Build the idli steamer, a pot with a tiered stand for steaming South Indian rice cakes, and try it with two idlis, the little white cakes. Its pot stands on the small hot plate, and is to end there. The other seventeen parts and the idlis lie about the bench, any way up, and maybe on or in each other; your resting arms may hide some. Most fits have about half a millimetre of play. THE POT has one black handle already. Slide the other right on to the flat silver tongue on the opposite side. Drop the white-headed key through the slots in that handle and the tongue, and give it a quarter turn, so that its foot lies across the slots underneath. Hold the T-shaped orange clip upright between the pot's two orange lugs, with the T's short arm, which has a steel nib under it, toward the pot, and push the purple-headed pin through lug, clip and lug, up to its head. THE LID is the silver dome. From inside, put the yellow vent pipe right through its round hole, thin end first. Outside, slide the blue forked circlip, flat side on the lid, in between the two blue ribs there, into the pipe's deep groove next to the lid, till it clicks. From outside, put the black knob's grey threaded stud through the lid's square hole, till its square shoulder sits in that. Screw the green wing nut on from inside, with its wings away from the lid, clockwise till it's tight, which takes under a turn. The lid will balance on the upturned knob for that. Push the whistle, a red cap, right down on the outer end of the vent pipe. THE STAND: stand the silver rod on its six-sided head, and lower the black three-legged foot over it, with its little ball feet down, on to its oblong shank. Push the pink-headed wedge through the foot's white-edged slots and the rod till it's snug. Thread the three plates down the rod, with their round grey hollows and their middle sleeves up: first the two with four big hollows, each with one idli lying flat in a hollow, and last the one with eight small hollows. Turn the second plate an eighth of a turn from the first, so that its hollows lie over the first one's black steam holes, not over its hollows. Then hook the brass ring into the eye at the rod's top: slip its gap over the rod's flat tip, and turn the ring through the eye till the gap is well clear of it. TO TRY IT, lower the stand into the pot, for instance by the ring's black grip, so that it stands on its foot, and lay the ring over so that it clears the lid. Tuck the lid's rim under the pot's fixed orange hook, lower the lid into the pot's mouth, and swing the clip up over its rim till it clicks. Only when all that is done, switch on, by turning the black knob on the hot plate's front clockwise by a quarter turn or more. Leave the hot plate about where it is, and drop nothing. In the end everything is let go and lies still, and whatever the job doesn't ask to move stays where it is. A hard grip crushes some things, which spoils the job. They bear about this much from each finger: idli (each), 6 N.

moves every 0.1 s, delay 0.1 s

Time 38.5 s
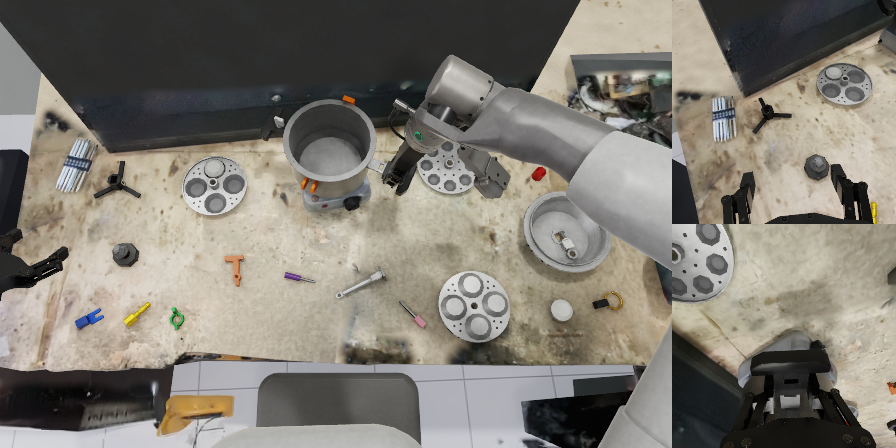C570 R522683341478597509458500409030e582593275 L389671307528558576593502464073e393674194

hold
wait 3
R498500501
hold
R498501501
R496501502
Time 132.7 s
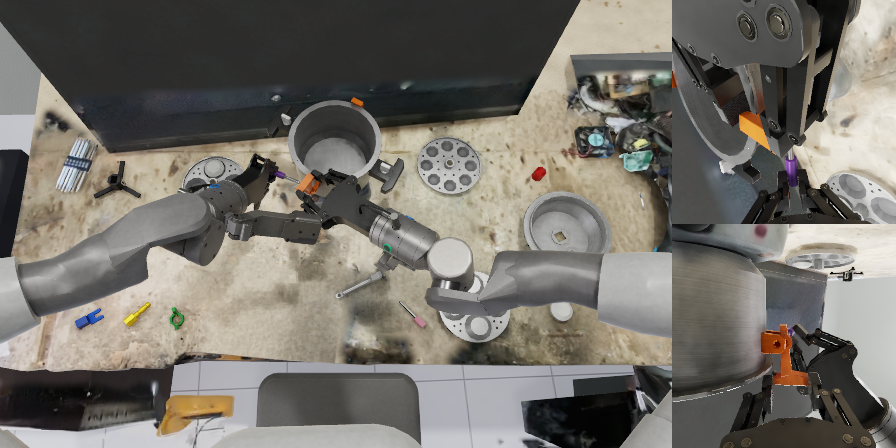C570 R487673331424529559440506420033e603613268 L474682341529571564470571436009e389612260

R498500497
R498500498
hold
R503499504
R503499504
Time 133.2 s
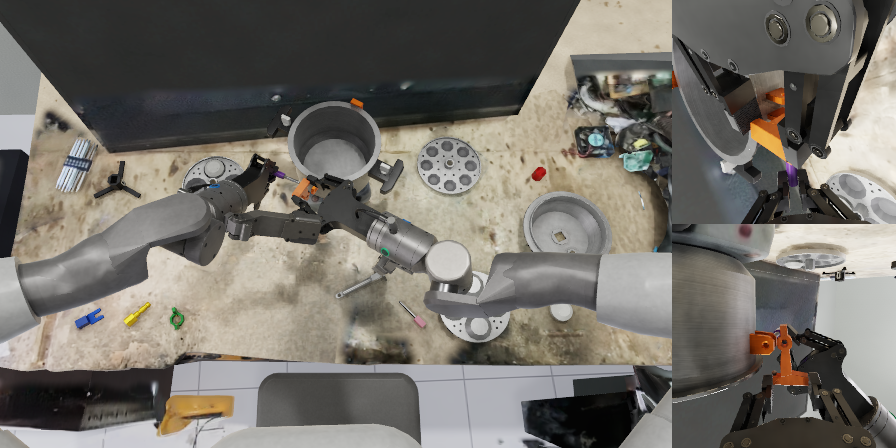C570 R486673329423529557442505419033e603613269 L474682341529571564470571436009e389612260

R503500504
R502500503
R502500503
R502500502
R502500502
R501500502
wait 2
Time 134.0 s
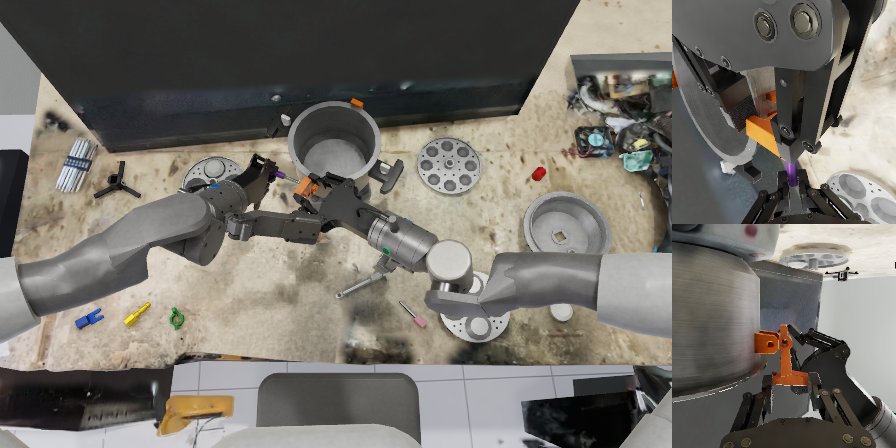C570 R486673330424529558441506419033e603613268 L474682341529571564470571436009e389612260

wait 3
R500500500499499500490
hold
R501499501499498500490
hold
R502499502500499500490
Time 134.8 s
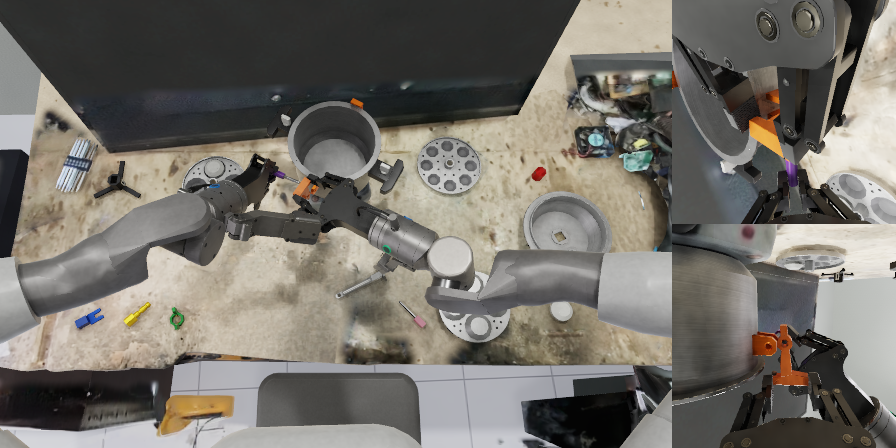C570 R486673330422530556443505418033e603613268 L474682341529571564470571436009e389612260

R501500501499498500490
hold
R501500502499498500490
R500500500499497500490
hold
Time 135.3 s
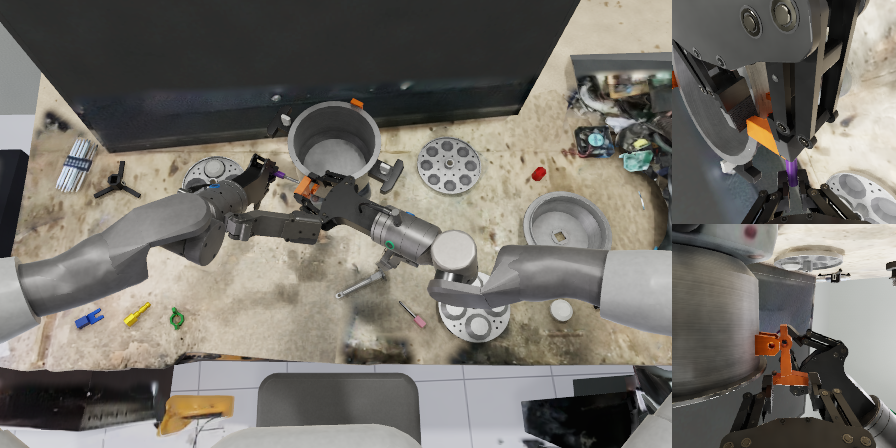C570 R486673330421531553446504416033e603612268 L474682341529571564470571436009e389612260

R501500501500498500490
R501500501500497500490
R501500501500497500490
hold
R501500500500497500490
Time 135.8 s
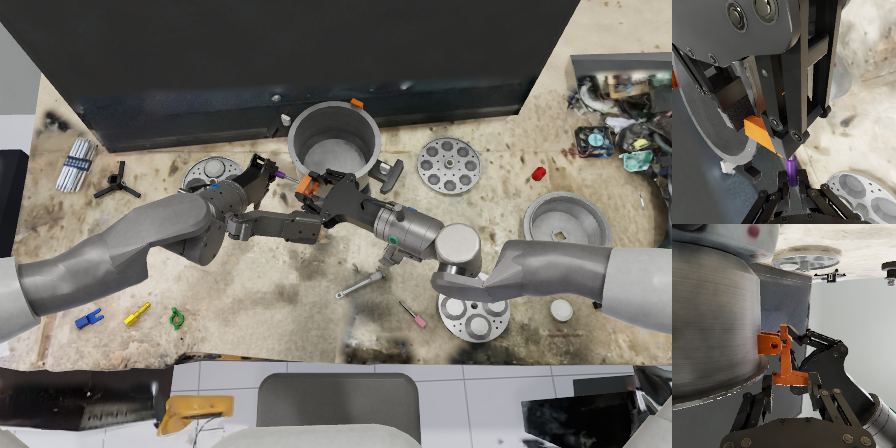C570 R487673330420531551448504415033e604612267 L474682341529571564470571436009e389612260

R500500500500496500490
hold
R501500500500498500490
R500500499500497500490
hold
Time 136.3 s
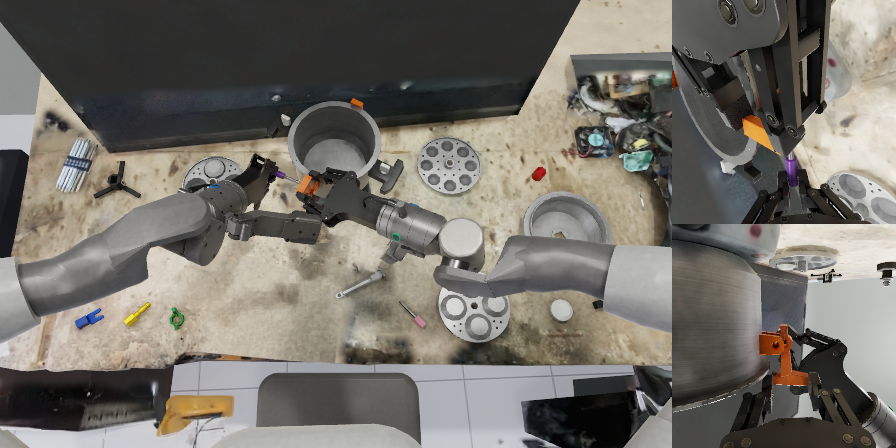C570 R487673330418531547451504413033e604612267 L474682341529571564470571436009e389612260

hold
hold
hold
hold
hold
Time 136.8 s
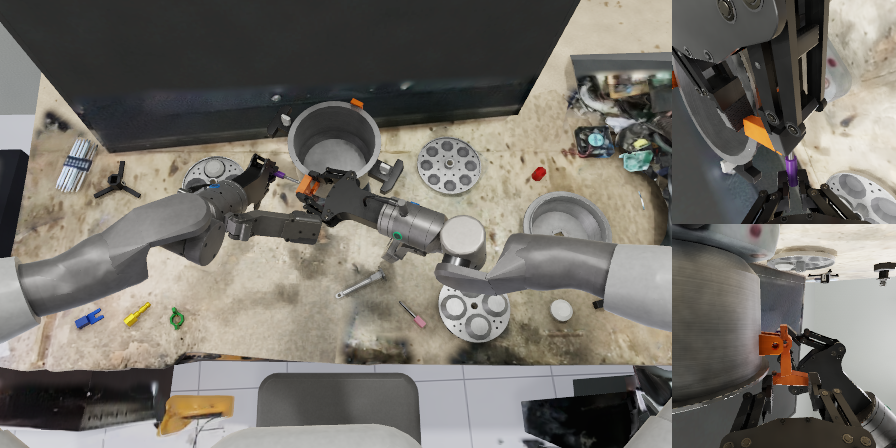C570 R487673330417531547452504412033e604612267 L474682341529571564470571436009e389612260

hold
R500500501
hold
R501500501
R501500501
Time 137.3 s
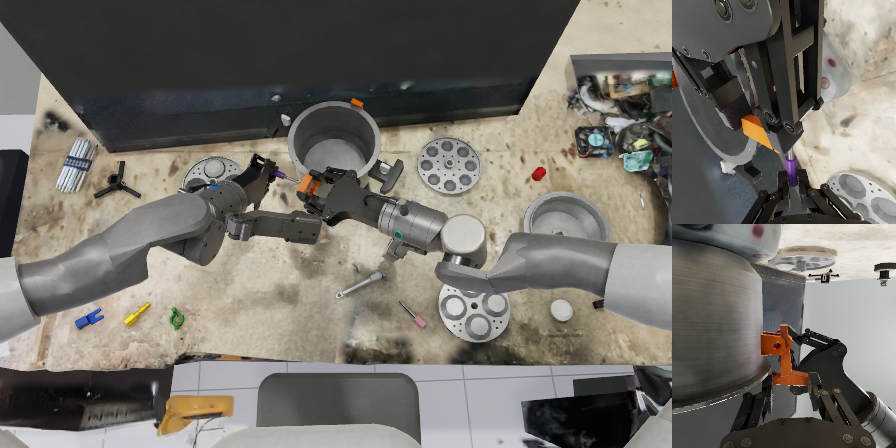C570 R487673331417531547452504412033e604612267 L474682341529571564470571436009e389612260

R502500503500500499490
R502500504
R502500504
R501501503
R501500503
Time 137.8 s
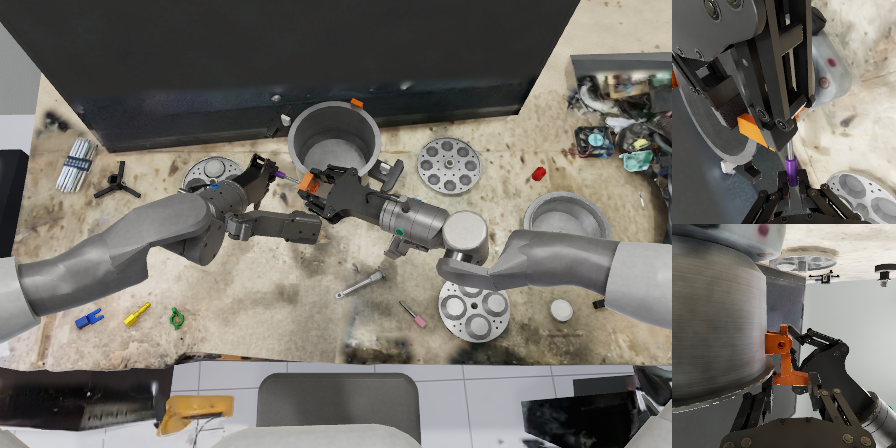C570 R487673331417531546453504412033e604612267 L474682341529571564470571436009e389612260

R502500503
R502501503
R501501503
R501500503
R501500503
R501501502
R501501502
R501500502
R501500502
R501500502
R501500502
R501500502
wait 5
R501500501500501499490
R501500501
R501500501
